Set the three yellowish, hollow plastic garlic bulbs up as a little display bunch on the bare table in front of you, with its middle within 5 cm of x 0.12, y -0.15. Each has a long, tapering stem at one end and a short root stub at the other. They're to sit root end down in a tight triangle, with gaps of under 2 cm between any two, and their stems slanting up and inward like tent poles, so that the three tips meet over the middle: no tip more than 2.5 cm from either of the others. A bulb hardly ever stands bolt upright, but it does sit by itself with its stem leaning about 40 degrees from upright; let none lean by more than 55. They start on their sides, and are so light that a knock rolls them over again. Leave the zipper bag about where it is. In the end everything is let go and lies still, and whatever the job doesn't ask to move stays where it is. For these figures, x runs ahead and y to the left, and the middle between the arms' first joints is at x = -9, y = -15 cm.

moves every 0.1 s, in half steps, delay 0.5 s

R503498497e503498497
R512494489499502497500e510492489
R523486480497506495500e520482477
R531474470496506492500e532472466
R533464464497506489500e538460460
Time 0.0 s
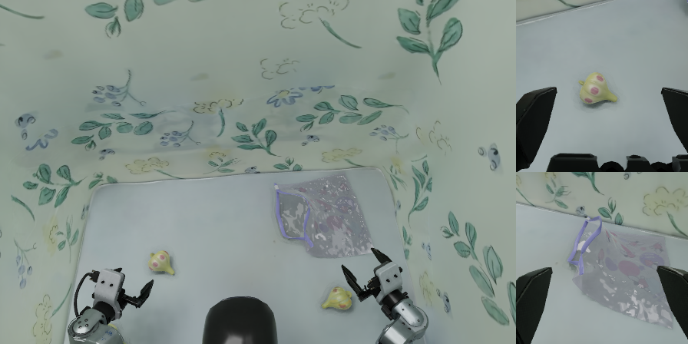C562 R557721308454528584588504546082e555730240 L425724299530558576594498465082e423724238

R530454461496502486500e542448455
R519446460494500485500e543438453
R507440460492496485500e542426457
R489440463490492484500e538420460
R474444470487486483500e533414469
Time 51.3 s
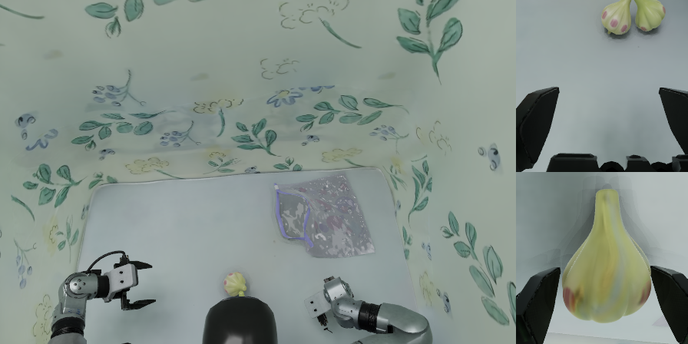C562 R553764291522597508466500594067e572696264 L433732294573566517521502402078e414684247

R500500500500502500495
R500500500500500500495
R500500500500500500495
R500500500500500500506
hold
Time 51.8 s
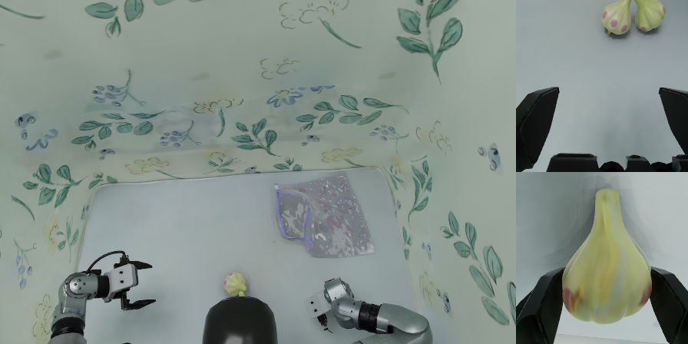C562 R553764291522597508466500594058e572696264 L433732294573566517521502402078e414684247

hold
R494470500499500502500
R489440501
R457438496492498518500
R433452493485498533500
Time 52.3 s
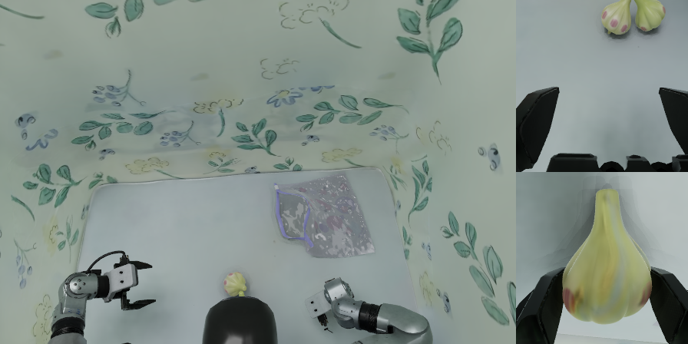C562 R554764291522597508466500594057e572696264 L433732294573566517521502402078e414684247

R444474492487498527500
R447478495488498530500
R442480496487498534500
R434480497484498541500
R434480497482500542500
R432482496481498544500
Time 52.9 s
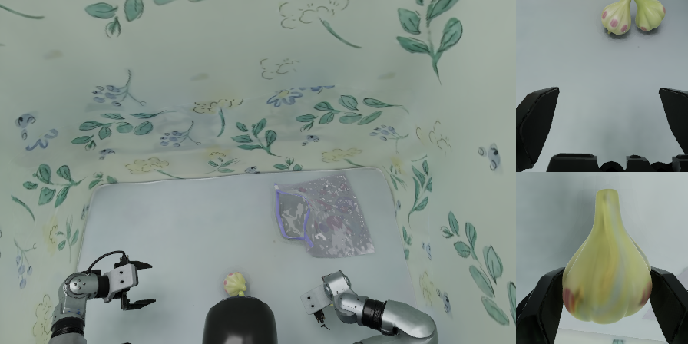C562 R547754291512599504466500594058e573691263 L433732294573566517521502402078e414684247

R432482496483498545500
R434484497483500545500
R434484497483500545500
R435486500483500545500
R435486500483498545500
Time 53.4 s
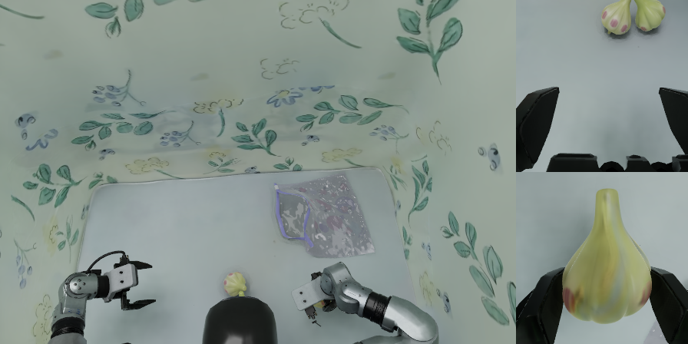C562 R535751290486599493465502594058e573691264 L433732294573566517521502402078e414684247

R437488500483498545500
R437490500483500545500
R460492501490500530500
R466496501491500527500
R466500501491500527500
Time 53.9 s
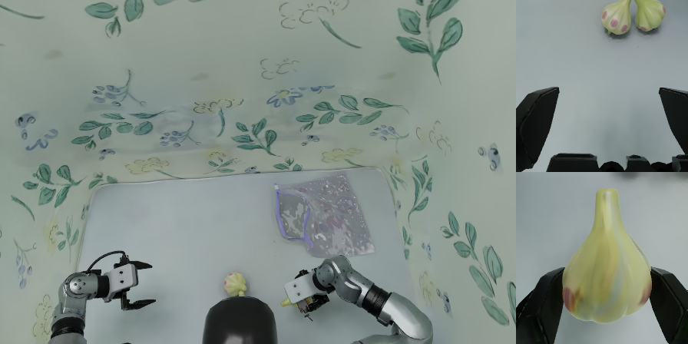C562 R521749289456587479464504593058e572695265 L433732294573566517521502402078e414684247

R464500501491500528500
R477498501494500519500
R485502501495500515500
R487504500495498515500
R487506500494498517500
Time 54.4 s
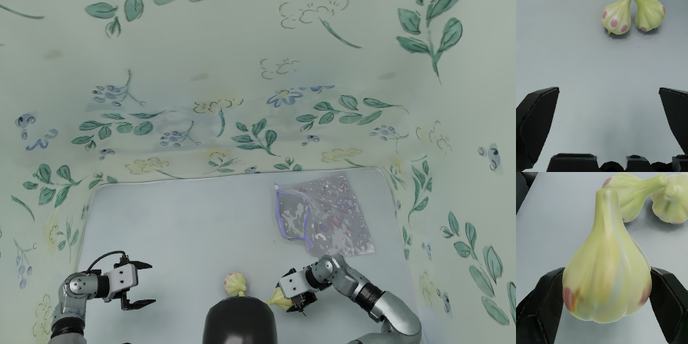C562 R511750288436571471462504593058e569703267 L433732294573566517521502402078e414684247

R489506501494500517500
R489506501495500515500
R489504501495500515500
R491502501496500513500
R493498502497500509500
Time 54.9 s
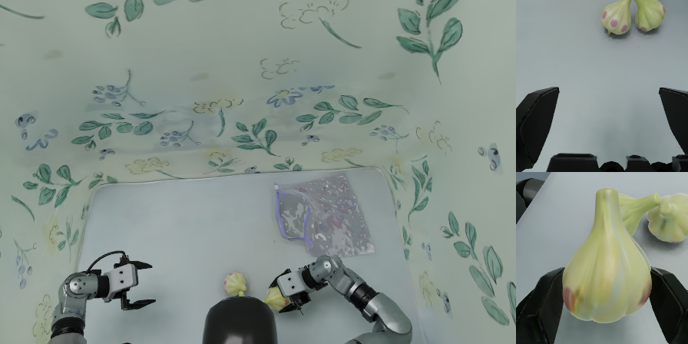C562 R507752288427560468462503592058e567709267 L433732294573566517521502402078e414684247

R495492503
R496490501
R494490500
R493490502
R496492501
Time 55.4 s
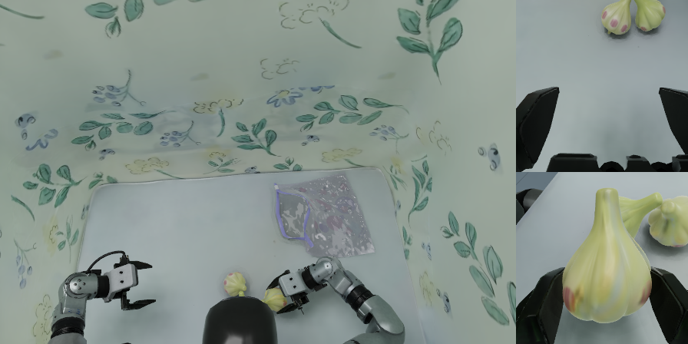C562 R506755288422553466462504592058e565713267 L433732294573566517521502402078e414684247

R496494501
R497496501
hold
hold
hold
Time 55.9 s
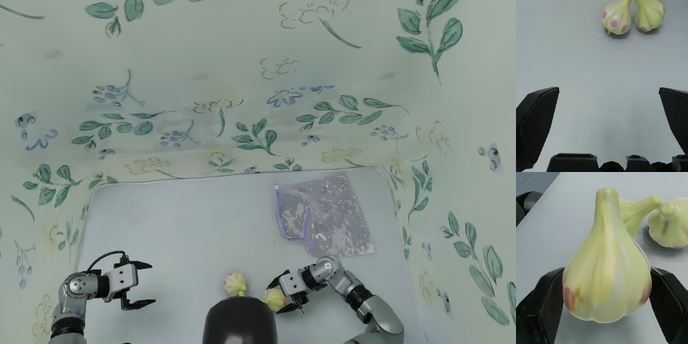C562 R505754288422552465462504592058e564714267 L433732294573566517521502402078e414684247

hold
R486514518
R473526531
R482528528
R489532520500500494500
R486530516
R484530516
R491528514
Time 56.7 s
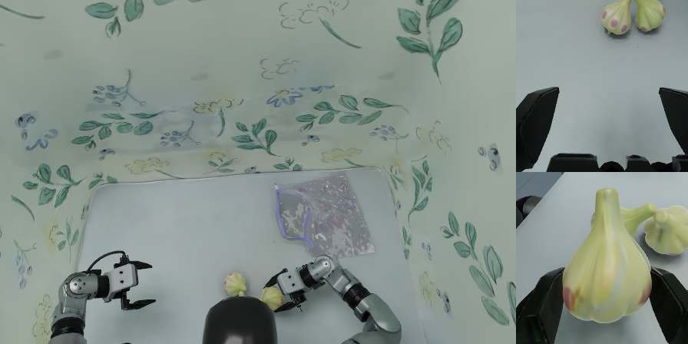C562 R503754290420549465461502592058e563715268 L433732294573566517521502402078e414684247

R495522509
R494518504
R494516500
R492516499e492496510
R492516497e492496510
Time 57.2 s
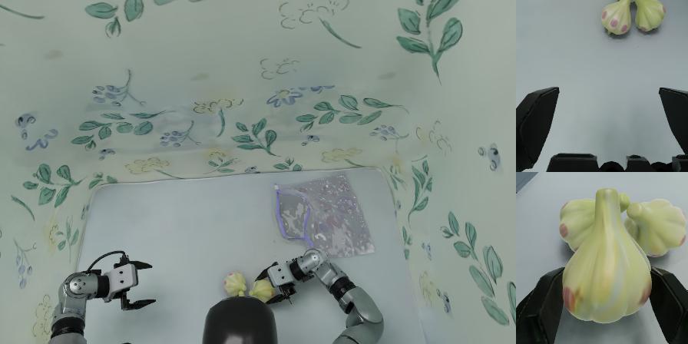C562 R498759295420550465461502592058e556719273 L433732294573566517521502402078e414684247

R491516497
R494514498
R496510499
R500506500
R501504498
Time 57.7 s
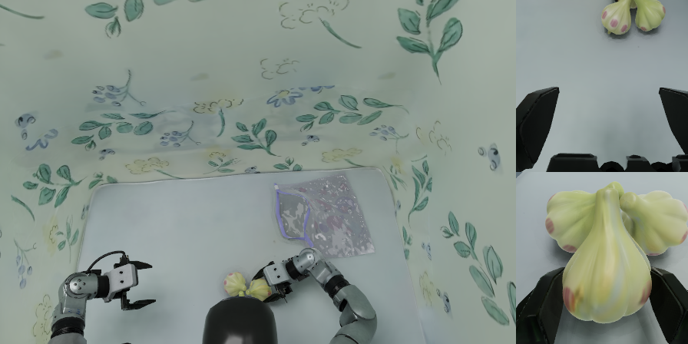C562 R495762295421551465460502592058e553720274 L433732294573566517521502402078e414684247

R503504499
R503504499
R501504498
hold
hold
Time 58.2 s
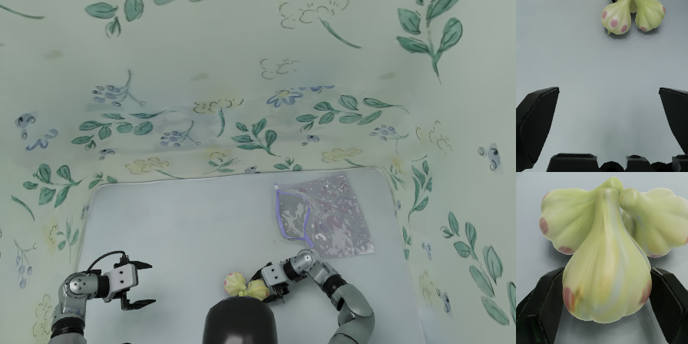C562 R494763295421550465461503592058e552720275 L433732294573566517521502402078e414684247

hold
R502502501503500499517
R500500500502500501517
R500498500500500500511
hold
hold
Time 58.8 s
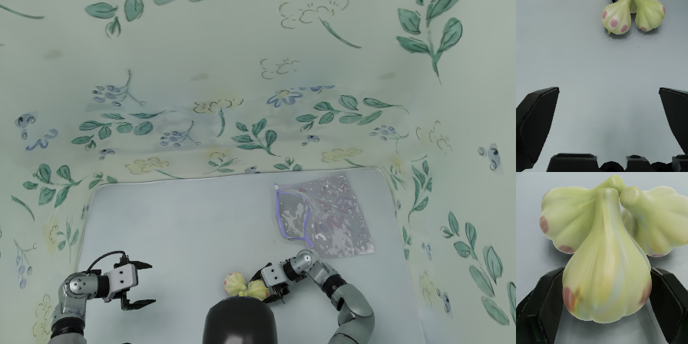C562 R494763295421551465461503592058e551720275 L433732294573566517521502402078e414684247

hold
hold
hold
hold
hold
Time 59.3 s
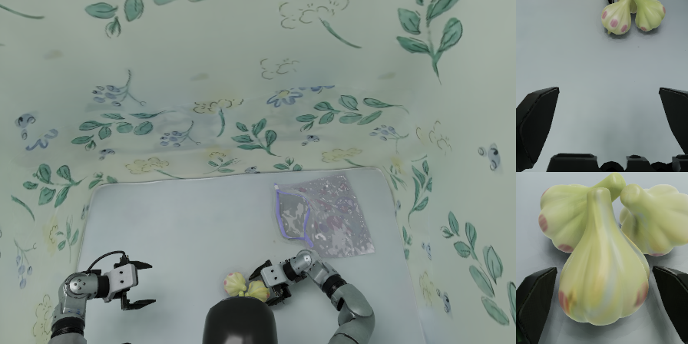C562 R494764295422552465461503592074e552719275 L433732294573566517521502402078e414684247

hold
R522486511
R544470521
R563452531
R569442533
R561438531
R552438528
R528458518
R512480508e506482506
R503496503e503488505
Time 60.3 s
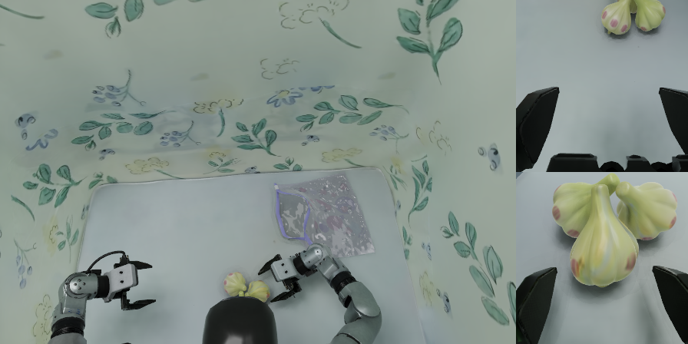C562 R503758299422552465461503592074e555716275 L433732294573566517521502402078e414684247

hold
hold
R503502503
hold
hold
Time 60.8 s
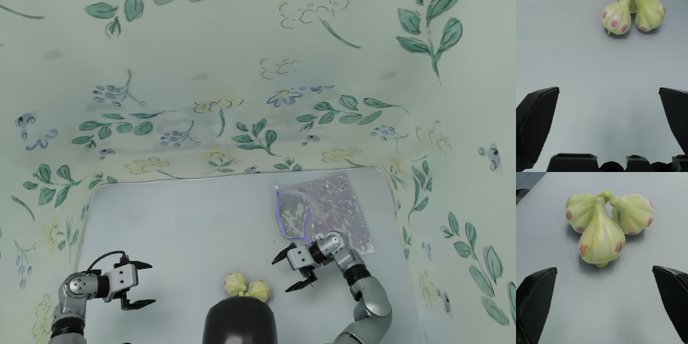C562 R511749302422551465460503592074e559711276 L433732294573566517521502402078e414684247

hold
hold
hold
hold
hold
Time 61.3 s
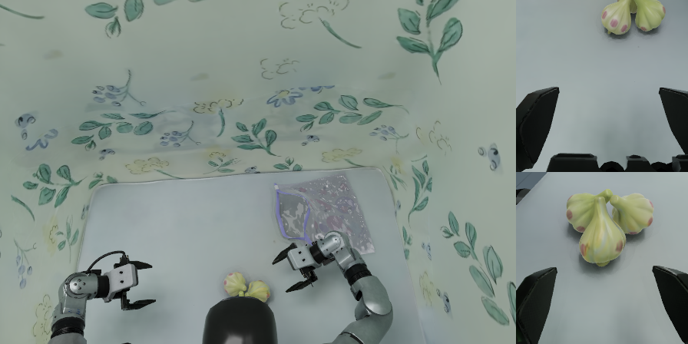C562 R511749302422551465460503592074e559710276 L433732294573566517521502402078e414684247

hold
hold
hold
hold
hold
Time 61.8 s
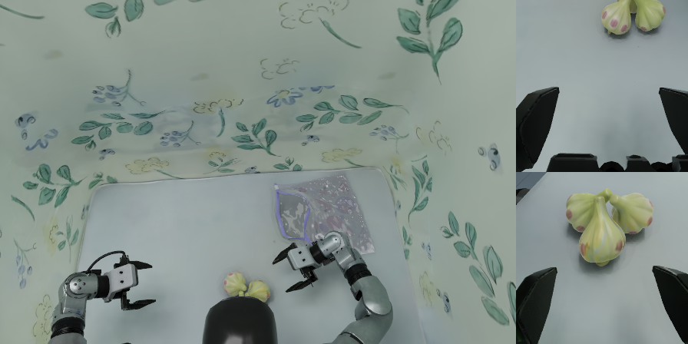C562 R511749302422551465460503592074e559710276 L433732294573566517521502402078e414684247

hold
hold
hold
hold
hold
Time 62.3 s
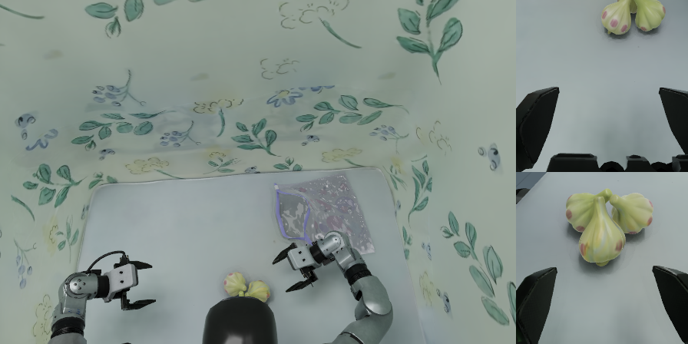C562 R511749302422551465460503592074e559710276 L433732294573566517521502402078e414684247

done
